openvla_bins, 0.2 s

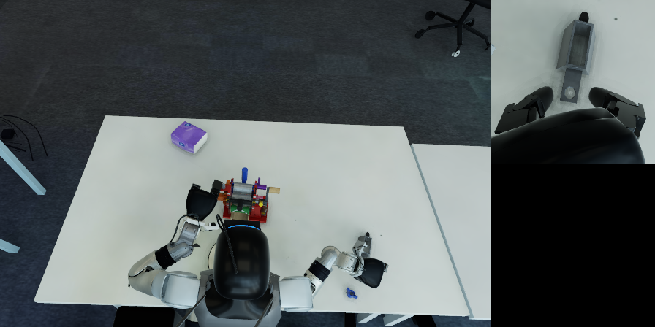R 405 337 1020, 17 11 98, 98 10 -18, 43, tips -16 57 131, -17 109 128, -50 43 60. L -107 89 960, 13 -28 95, 55 -78 -30, 34, tips 8 60 125, 10 101 131, 45 40 55. Camera 1053, 3 -56 -83

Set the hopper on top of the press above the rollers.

128 129 132 128 128 128 130 128 128 128 128 128 128 128 128 128 144 137 128 129 127 144 105 128 128 128 128 128 128 128 128 128
